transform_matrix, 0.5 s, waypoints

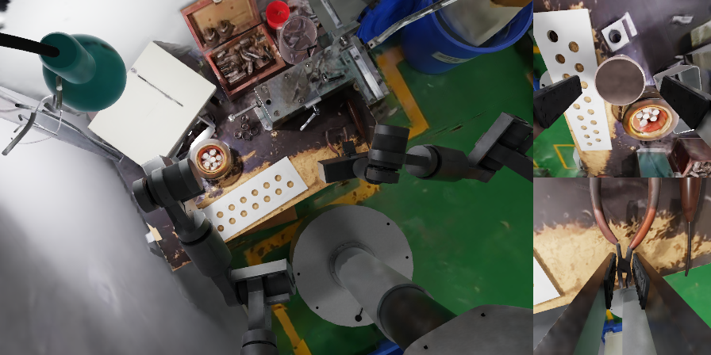R 426 -58 42, 17 -5 -98, -31 -95 0, 17. L 545 338 99, 0 0 -100, 100 0 0, 92. Camera 454 157 1025, 3 -1 -100, -49 -87 0
right matrix: 0.935 -0.313 0.167 0.426 -0.309 -0.950 -0.054 -0.058 0.176 -0.001 -0.984 0.042; gripper: 0.017
left matrix: 0.004 1.000 -0.003 0.545 1.000 -0.004 -0.002 0.338 -0.002 -0.003 -1.000 0.099; gripper: 0.092

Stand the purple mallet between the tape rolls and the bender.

right gripper: 0.000
left matrix: -0.006 1.000 -0.007 0.546 1.000 0.006 0.007 0.339 0.007 -0.007 -1.000 0.076
